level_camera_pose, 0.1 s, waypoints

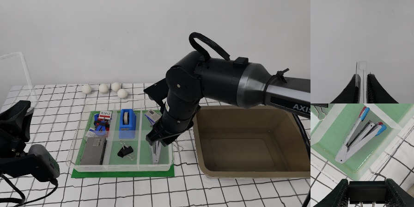R 25 405 272, -12 98 15, 77 0 64, 33. L -264 277 254, 6 0 100, 0 100 0, 6. Camera 546, -2 73 69, 100 3 0
R506601318488598515577500564033 L434569314506500600500600500006

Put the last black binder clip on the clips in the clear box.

R495601321487598513570500571026 L434569313506501600501600499000
